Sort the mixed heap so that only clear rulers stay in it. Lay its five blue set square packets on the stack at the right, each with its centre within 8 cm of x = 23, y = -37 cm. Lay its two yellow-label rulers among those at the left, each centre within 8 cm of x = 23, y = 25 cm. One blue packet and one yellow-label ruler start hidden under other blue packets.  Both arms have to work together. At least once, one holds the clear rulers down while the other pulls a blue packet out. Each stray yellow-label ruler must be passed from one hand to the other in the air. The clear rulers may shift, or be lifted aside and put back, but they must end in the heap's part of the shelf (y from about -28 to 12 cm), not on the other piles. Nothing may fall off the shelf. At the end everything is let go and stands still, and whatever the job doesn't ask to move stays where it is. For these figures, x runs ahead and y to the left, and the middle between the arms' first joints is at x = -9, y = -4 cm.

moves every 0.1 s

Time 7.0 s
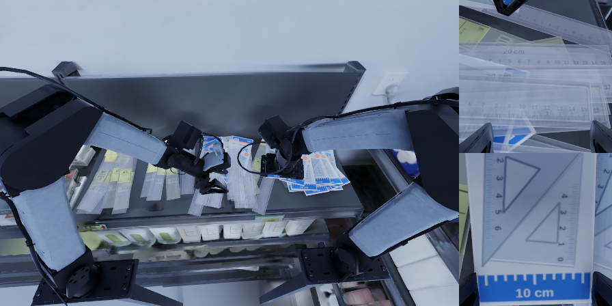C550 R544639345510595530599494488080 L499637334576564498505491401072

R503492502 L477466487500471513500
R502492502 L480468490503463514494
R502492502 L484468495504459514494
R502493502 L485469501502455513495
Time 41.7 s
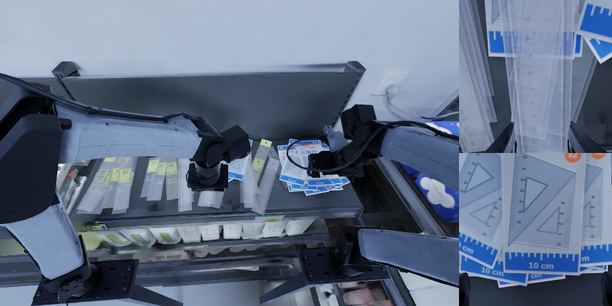C550 R576625338499595532600500506094 L488631325495598519600505501038

L500502500
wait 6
L499502500
L490502502499499500490
L481502505498498499490
L462505511496496498490
L450505516495494496490
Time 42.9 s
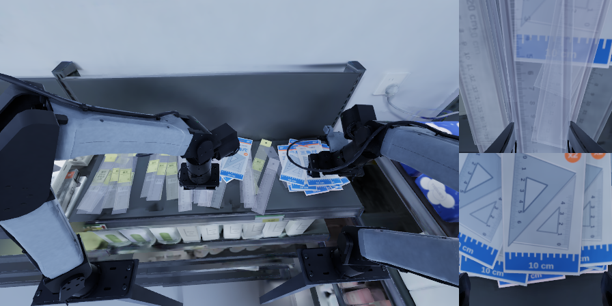C550 R576625338499595532600500506094 L479633327493599515600506506038

L455510516496496495490
L466516513497498494490
L486518506499502495490
L499517503500503496490
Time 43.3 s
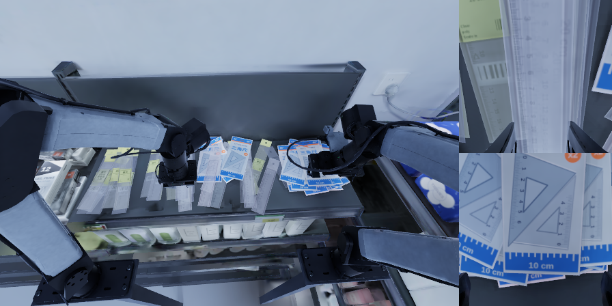C550 R576625338499595532600500506094 L466638331494599510599504512038

L507509503502503496517
L507506504502502497517
L504505501500502498513
L502504499
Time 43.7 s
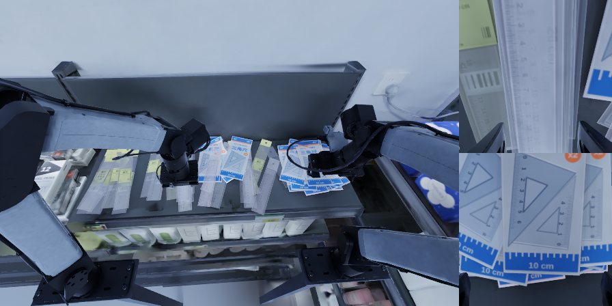C550 R576625338499595532600500506094 L467639332497599512599501511054

L501496498
L501487498
L508476498500504500500
L516466498502506500500
